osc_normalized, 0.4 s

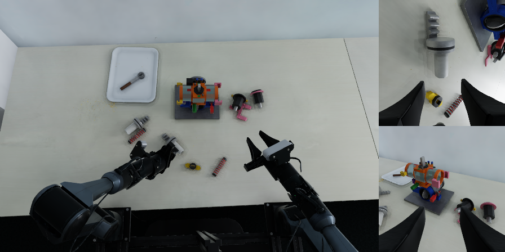R 232 -182 207, 87 42 -25, 43 -90 -1, 41. L 220 90 68, 49 -49 -72, 50 -52 69, 51. Camera -5 42 993, 34 -2 -94, -3 -100 1

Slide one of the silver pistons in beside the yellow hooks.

[0.000, 0.000, 0.000, 0.000, 0.000, 0.000, 0.16, 0.000, 0.000, -0.001, 0.000, 0.000, 0.000, -0.02]
